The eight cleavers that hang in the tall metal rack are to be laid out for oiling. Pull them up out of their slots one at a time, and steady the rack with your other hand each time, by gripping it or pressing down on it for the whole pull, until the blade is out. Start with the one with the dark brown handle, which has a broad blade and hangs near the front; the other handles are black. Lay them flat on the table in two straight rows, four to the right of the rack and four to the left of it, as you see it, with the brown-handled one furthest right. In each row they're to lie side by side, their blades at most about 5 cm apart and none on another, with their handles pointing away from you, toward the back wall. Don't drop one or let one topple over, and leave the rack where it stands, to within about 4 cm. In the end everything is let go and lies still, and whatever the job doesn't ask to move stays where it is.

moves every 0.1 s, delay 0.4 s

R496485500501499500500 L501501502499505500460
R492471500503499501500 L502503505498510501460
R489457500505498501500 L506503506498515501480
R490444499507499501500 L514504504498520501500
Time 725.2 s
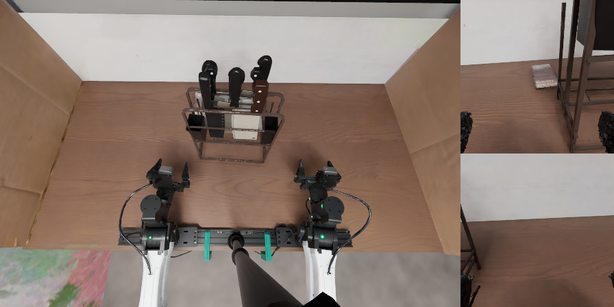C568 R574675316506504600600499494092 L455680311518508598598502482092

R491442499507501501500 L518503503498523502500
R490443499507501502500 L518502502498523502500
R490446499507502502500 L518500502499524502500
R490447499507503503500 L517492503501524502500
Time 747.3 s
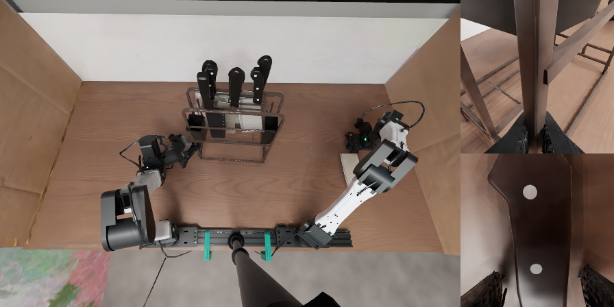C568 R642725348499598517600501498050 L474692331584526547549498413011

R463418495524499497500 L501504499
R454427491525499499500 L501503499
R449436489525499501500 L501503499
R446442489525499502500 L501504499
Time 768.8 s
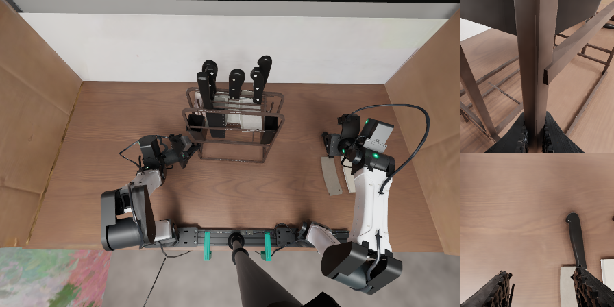C568 R588667333501571571600498501041 L474692331584526547549498413011

R465441484525503505500 L501504499
R467442484525504505500 L501504499
R468443484524506505507 L501503499
R469445485523507505507 L501504499
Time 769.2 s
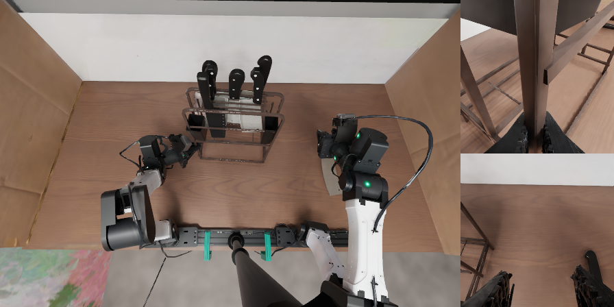C568 R573648330495548588600499506041 L474692331584526547549498413011

R468449488523509504500 L501503499
R469451491522512504500 L501504499
R473465496517514502500 L501504499
R478479500512515500500 L501504499
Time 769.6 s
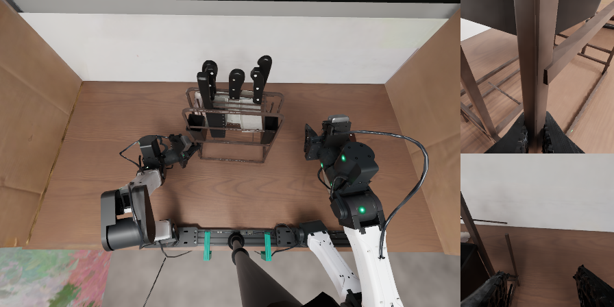C568 R556630325489523597599498511045 L474692331584526547549498413011

R481485501509514498500 L501503499
R478487501508512497500 L501503499
R474488502507510497500 L501504499
R473492503505508496500 L501503499
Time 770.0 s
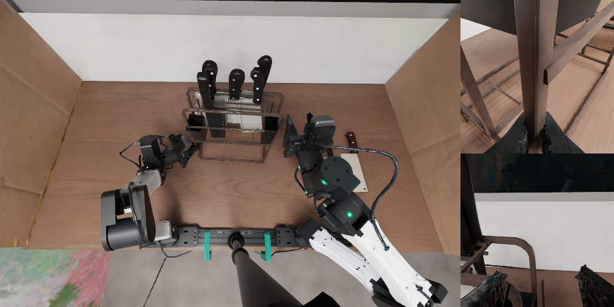C568 R539614323490498599599500510047 L474692331584526547549498413011

R483494501503506497500 L501504499
R487490499503505498500 L501503499
R488486498505503501500 L501504499
R485486498504502501500 L501504499
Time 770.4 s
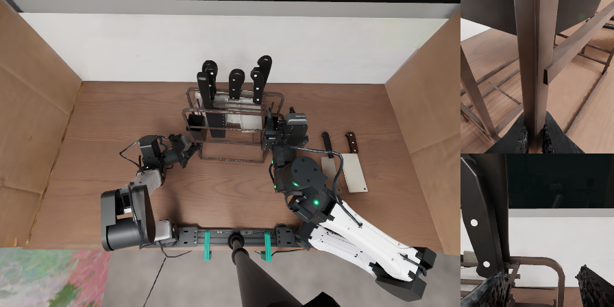C568 R527612327498489599600497501047 L474692331584526547549498413011

R486486498504502501500 L501503499
R489484497504501502500 L501504499
R492481496504500503500 L501503499
R493479496504500503500 L501504499
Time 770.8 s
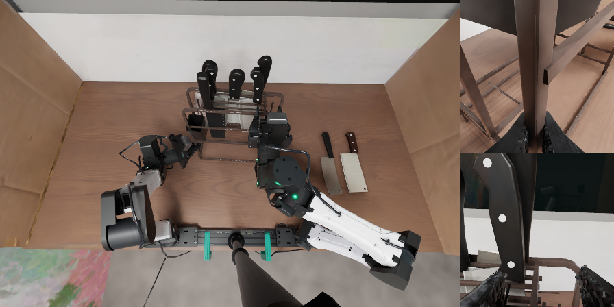C568 R521614329503486599600492496047 L474692331584526547549498413011

R492478496504500505500 L501503499
R491478496505499505500 L501503499
R492478496505499505500 L501503499
R495478495504499505500 L501504499
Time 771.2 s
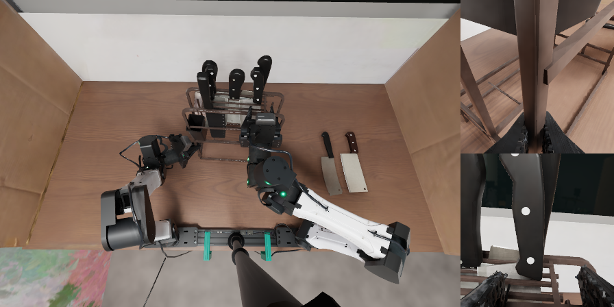C568 R517615330505485599599489494047 L474692331584526547549498413011

R497479494503499505500 L501503499
R499478494503498506500 L501504499
R500478494504498506500 L501504499
R500478494504498506500 L501503499
